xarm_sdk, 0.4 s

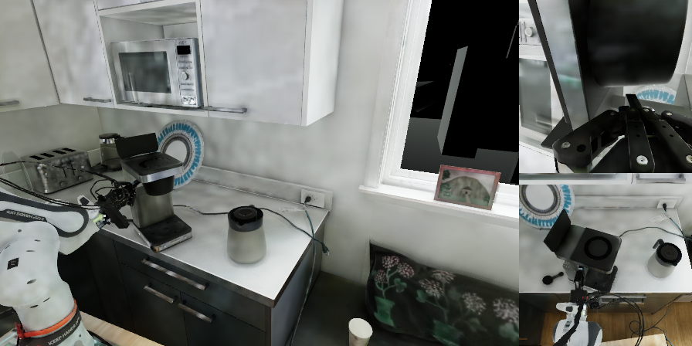R 460 120 261, 92 -18 36, 35 -9 -93, 0. Camera -283 -719 693, 86 36 -37, 38 -93 -1
arm.set_servo_cartesian([460.4, 119.6, 260.7, -69.0, -0.9, -101.7])
arm.set_gripper_position(1)

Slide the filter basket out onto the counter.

arm.set_servo_cartesian([482.0, 108.2, 269.4, -70.3, -0.1, -102.2])
arm.set_gripper_position(2)
